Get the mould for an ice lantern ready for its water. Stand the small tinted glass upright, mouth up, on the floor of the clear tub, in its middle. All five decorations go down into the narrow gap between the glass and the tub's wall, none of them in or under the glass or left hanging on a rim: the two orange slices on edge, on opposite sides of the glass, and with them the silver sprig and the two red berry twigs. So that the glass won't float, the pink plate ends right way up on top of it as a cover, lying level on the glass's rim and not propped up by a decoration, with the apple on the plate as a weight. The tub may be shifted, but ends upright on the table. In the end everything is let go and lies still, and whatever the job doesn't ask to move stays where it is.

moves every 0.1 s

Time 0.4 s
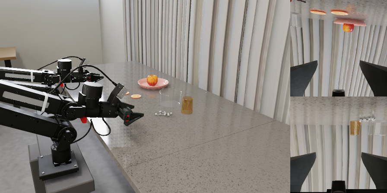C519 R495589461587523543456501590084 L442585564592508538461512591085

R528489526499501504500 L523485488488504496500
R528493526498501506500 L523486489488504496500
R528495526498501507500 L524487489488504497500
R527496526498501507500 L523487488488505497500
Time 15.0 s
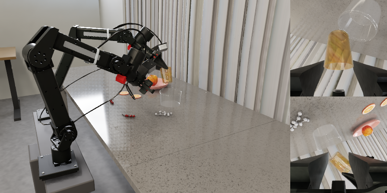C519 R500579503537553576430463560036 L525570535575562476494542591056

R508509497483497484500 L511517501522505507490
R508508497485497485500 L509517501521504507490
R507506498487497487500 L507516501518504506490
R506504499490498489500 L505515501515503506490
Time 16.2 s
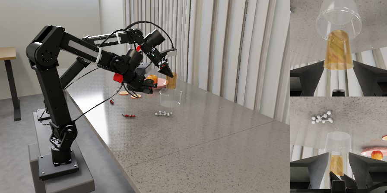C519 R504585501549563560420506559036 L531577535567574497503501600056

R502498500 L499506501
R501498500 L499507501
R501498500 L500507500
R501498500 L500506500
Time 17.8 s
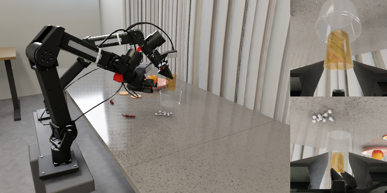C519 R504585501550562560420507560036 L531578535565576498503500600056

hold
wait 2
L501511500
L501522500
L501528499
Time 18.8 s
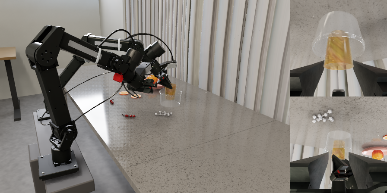C519 R504585501550562560420507560036 L531591535565576498503500600056

L501511499
L500509499
L501507500
L501505500
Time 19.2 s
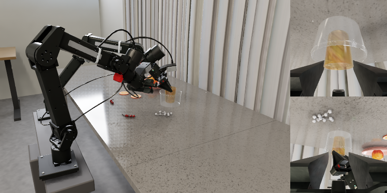C519 R504585501550562560420507560036 L531595534565576498503500600056

L501506500
L500508500
L500507500
L500504500
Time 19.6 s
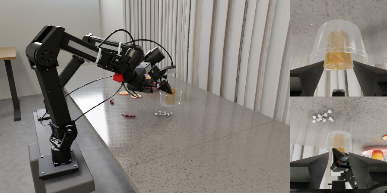C519 R504585501550562560420507560036 L531597535565576498503500600056

hold
hold
hold
L500497500
L500494500
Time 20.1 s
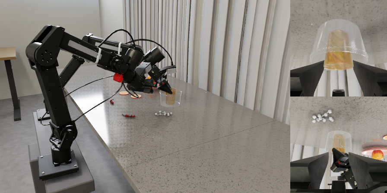C519 R504585501550562560420507560036 L531596535566575498503500600056

L499495497
L498499496
L498504496
L499506498
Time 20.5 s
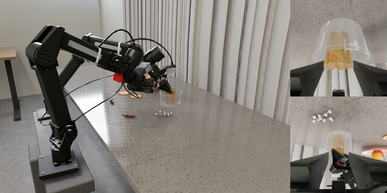C519 R504585501550562560420507560036 L530596533565576498503500600056

L500505500
L501502501
hold
hold
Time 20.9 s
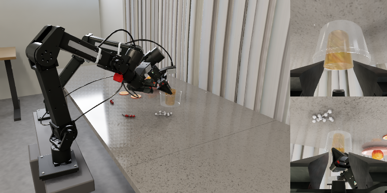C519 R504585501550562560420507560036 L530597533565576498503500600056

hold
L500501500500500500514
L500501500500500500509
L500501501500500500507
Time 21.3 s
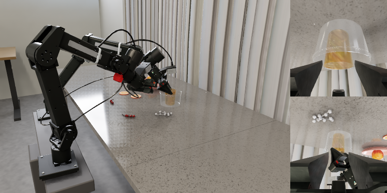C519 R504585501550562560420507560036 L531597533566575498503500600064

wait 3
L499500500
hold
L496492500
L492483500
L490476500
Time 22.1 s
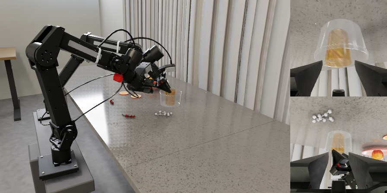C519 R504585501550562560420507560036 L529593533566575498503500600064

L490475500
L489484508499497504512
L488492515498494508512
R499495506501504501489 L482499523496490512507
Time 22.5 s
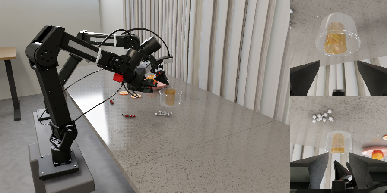C519 R504585502550562560420506560034 L525585536563578499499502600075

R497490511501507502489 L476507527495488515500
R495484517501511503494 L472512526495487517500
R494483519501514505500 L470513523495487516500
R494483520501516506500 L469517521495487516500
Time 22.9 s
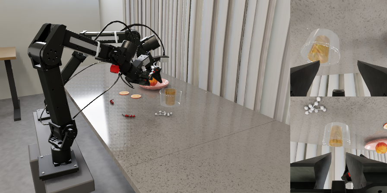C519 R502578509556562555428503570026 L515587547548588504481506598075

R494484519501517506500 L469517519495487516500
R497492510500512504500 L469518517496487516500
R499500501500506502500 L468521515496487516500
R501504496 L468523514495487516500
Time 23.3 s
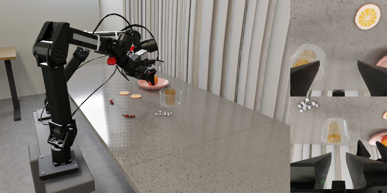C519 R500575514559564549436499577026 L504592553530595505465506593075

R501502498 L467523514495486516500
R502500499 L479515507497491511500
R502500499 L481514505497493510500
R502500499 L482514505497493509500
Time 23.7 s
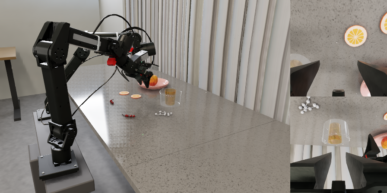C519 R500575513559564549437499578026 L496597556517599504453505588075

L479516506497492510500
L486511504498494507500
L489508503498496506500
L489507502498496506500
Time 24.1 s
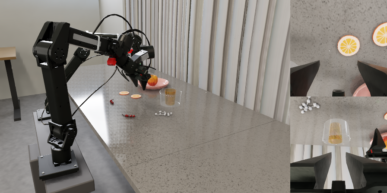C519 R500575513559564549437499578026 L492600558509600503446503584075

L488508503498496506500
L489508503498496506500
L490507503498497505500
L491507502499497505500
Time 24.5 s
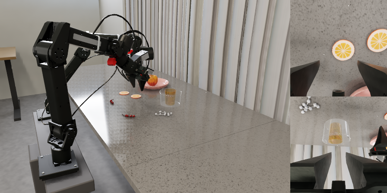C519 R500575513559564549437499578026 L489602560505600501442501582075

L491507502499497505500
L491507501498498505500
L493506500498499504500
L495505500499499503500
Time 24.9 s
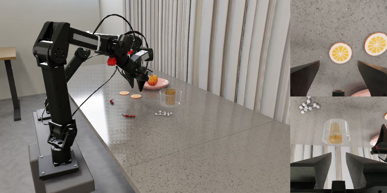C519 R500575513559564549437499578026 L487603561502600500440501580075

L497504500
L497504499
L497503499
L498503498
L498502499
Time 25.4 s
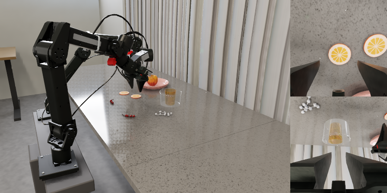C519 R500575513559564549437499578026 L486604561500600500440500580075

L499501499
hold
hold
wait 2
L500508500
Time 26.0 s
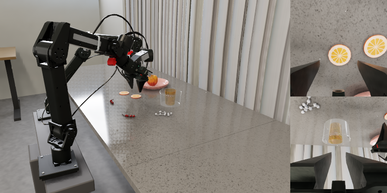C519 R500575513559564549437499578026 L486604561500600500440500580075

L500514500
L501515500
L503510500
L503506500
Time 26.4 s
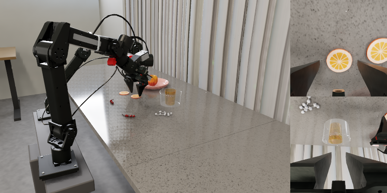C519 R500575513559564549437499578026 L486610560498600500440499580075

L502505500
L501503500
L501503501
L502504501
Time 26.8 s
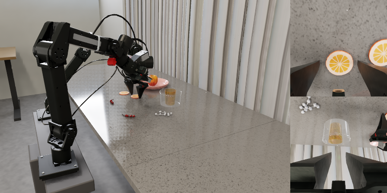C519 R500575513559564549437499578026 L486612560499600500440499580075

L501504500
L501501500
L501501501
L501501501500501500460
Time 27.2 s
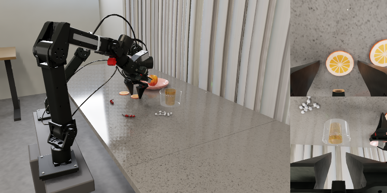C519 R500575513559564549437499578026 L486613560500600499440500580069

L501501500500501500460
L500501501501500500460
L500501500500500500460
L500501501500500500460
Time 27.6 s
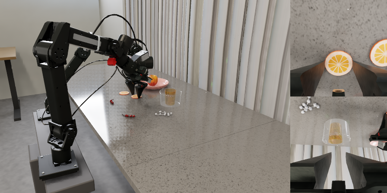C519 R500575513559564549437499578026 L486613560500600500440500580054

L500501500500500500460
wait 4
L500495500
L500489500
L501487498500503496490
L502488495499506492490
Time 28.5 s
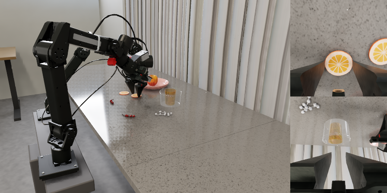C519 R500575513559564549437499578026 L486611560501600500441501581054

L506485492499510486490
L510482489498512482490
R497492509 L511481488498513480490
R494484518 L511482488498514480490
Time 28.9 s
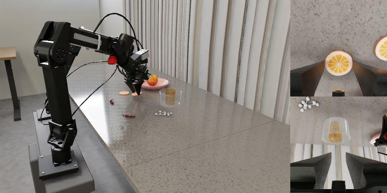C519 R500573515560564549437499578026 L487607556520598495454514588054

R490480524 L512481488498514480490
R489481524 L512480488498514479490
R492487518 L512480489499514479490
R494491512 L512480489499514479490
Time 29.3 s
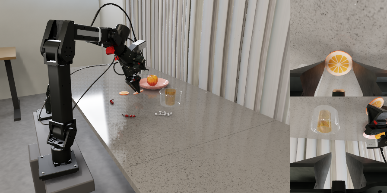C519 R497565524560563550437499578026 L489603552540591487473525593054

R497498505 L512479489498514479490
R498501501 L511478488498514479490
R499503499 L511478488498514478490
R499502499 L511478488499514478490
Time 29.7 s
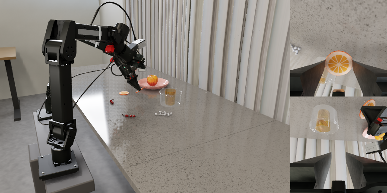C519 R497564525560564549437499578026 L492599548557579477494532595054

R499502499 L511477488499514478490
L511476488499514478490
L510476487498514478490
L509476487498514479490
